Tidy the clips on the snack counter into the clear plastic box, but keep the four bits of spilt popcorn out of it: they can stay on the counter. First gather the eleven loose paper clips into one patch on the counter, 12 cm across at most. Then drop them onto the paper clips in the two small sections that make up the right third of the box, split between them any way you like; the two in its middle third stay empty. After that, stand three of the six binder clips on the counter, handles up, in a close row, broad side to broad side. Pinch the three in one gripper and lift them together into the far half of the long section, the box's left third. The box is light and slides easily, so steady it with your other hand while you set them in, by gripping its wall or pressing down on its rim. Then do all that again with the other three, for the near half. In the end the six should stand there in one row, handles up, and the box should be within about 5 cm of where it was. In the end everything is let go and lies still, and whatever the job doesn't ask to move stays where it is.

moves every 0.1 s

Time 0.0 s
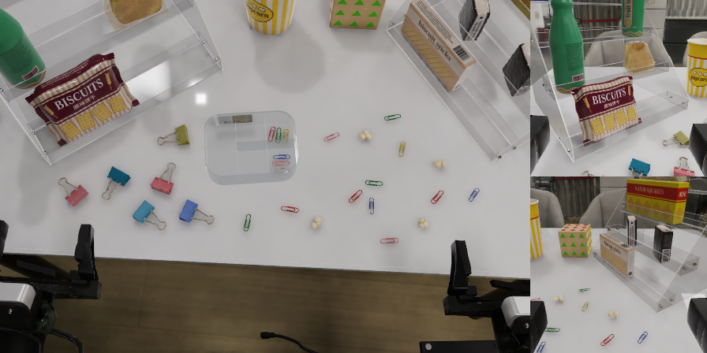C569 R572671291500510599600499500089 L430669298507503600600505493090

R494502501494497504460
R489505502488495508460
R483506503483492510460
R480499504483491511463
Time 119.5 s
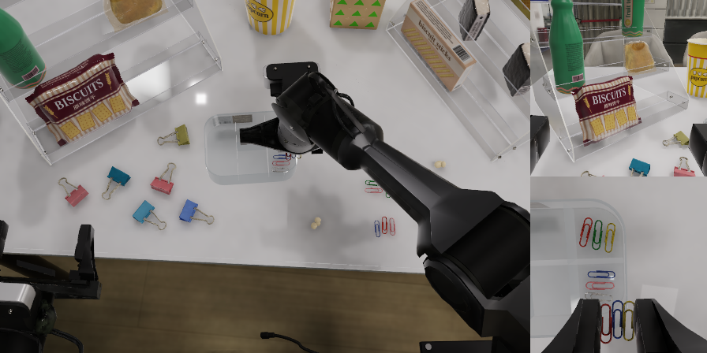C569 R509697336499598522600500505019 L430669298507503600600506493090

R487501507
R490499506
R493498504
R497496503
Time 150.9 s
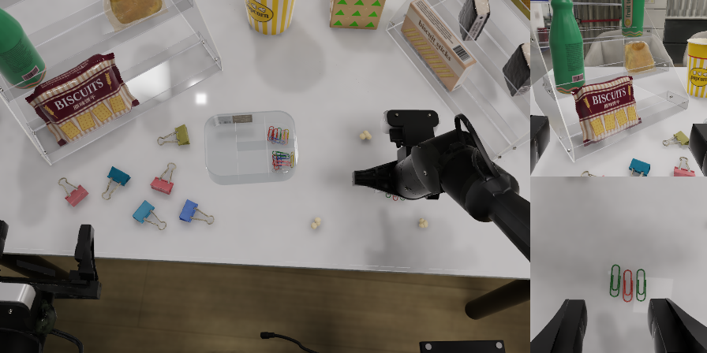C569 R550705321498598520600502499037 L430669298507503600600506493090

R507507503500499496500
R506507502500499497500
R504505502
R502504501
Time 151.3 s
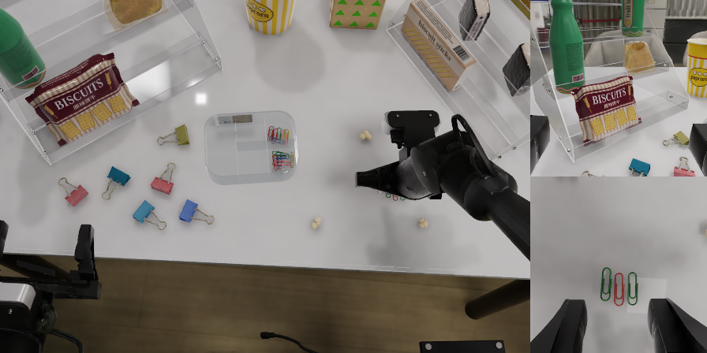C569 R551706322501598520600499500037 L430669298507503600600506493090

R501502501
hold
hold
hold
R500506505
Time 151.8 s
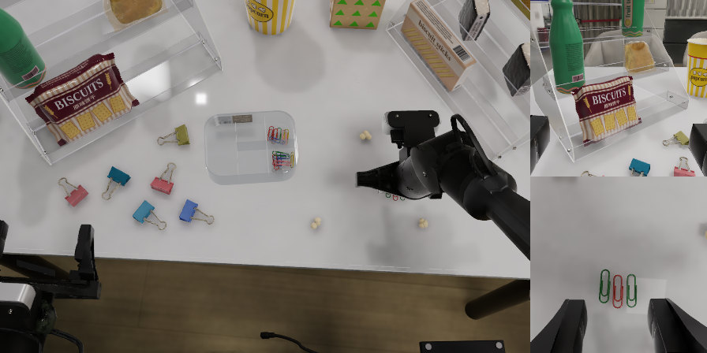C569 R552706322501598520600499500037 L430669298507503600600506493090

R500513510499500501500
R499517511
R498515511
R497510508
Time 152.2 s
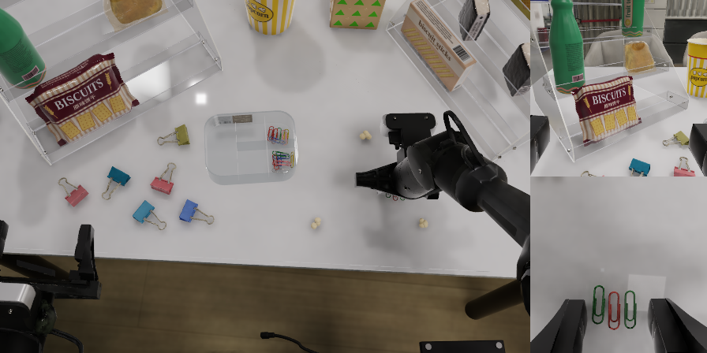C569 R552713324501598518600499500037 L430669298507503600600506493090

R497507506501500502500
R497505505
R498504503
R498503502501500502495
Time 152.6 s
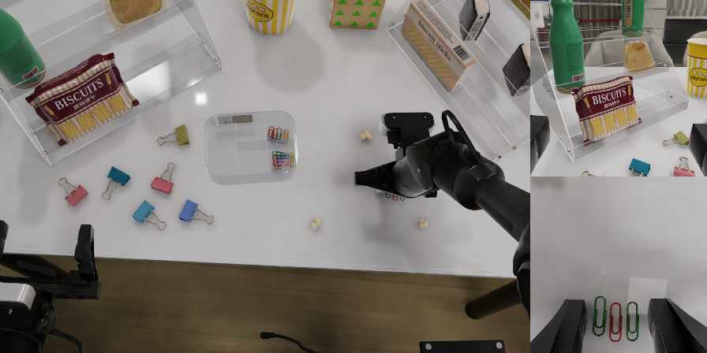C569 R552714325501598519600499500037 L430669298507503600600506493090

R498503501500500502495
R498503500500500501495
R499503499499501501495
R500503498499501501495
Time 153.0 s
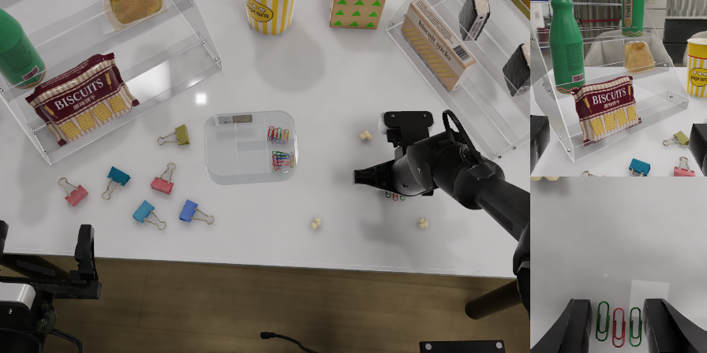C569 R552714326499598521600501501030 L430669298507503600600506493090

R500503498499500500495
R500503498499500500495
R500503498499500500495
R500503498499500500495
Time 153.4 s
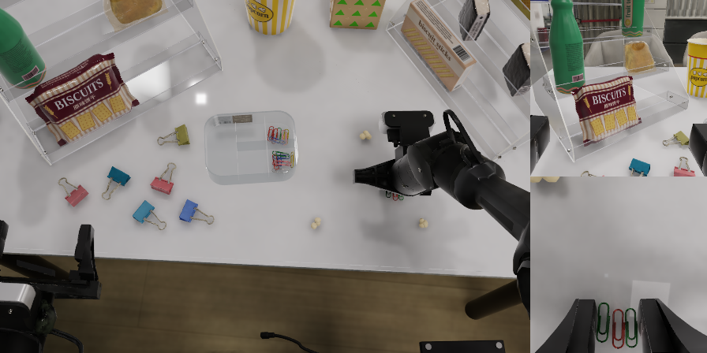C569 R552714326499598521600501500023 L430669298507503600600506493090

R500503498499500500495
R500503497499500500495
R500503497499500500495
R500503497498500500495
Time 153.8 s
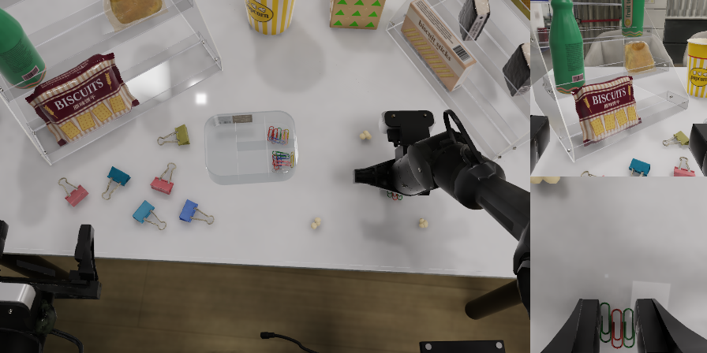C569 R552714326499598521600501500019 L430669298507503600600506493090

R500503497498500500495
R500503497498500500495
R500492497499500500508
R500481497
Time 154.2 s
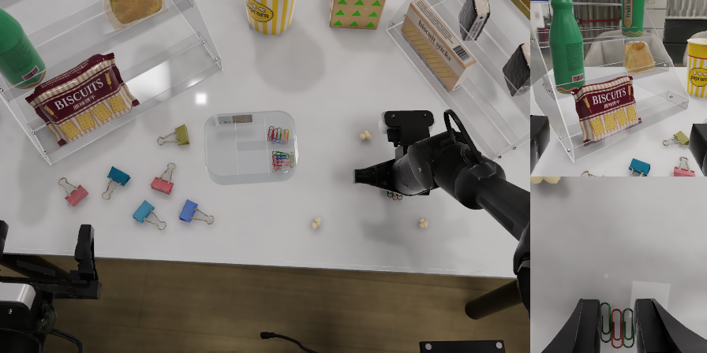C569 R552714326499598521600501501019 L430669298507503600600506493090

R501482496
R500483499
R498486504
R498488505
